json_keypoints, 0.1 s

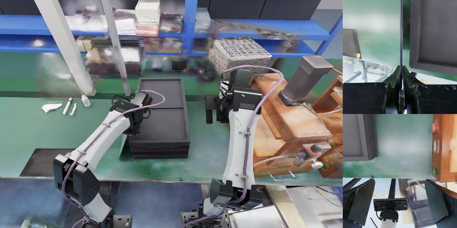R 292 -268 335, 56 -4 -83, -4 -100 2, 87. L 331 126 219, 48 31 -82, -2 -93 -36, 3. Camera -126 -49 865, 66 -3 -75, -4 -100 1
{"right": {"points": [224.8, -262.7, 435.0, 293.6, -214.1, 334.2, 289.8, -321.0, 336.8]}, "left": {"points": [273.2, 89.3, 317.9, 330.3, 115.1, 214.9, 330.9, 136.7, 223.3]}}

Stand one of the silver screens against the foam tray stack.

{"right": {"points": [224.9, -262.6, 434.8, 293.8, -213.9, 334.0, 290.0, -320.8, 336.6]}, "left": {"points": [270.6, 74.7, 306.1, 327.7, 102.8, 203.9, 328.0, 121.4, 211.1]}}
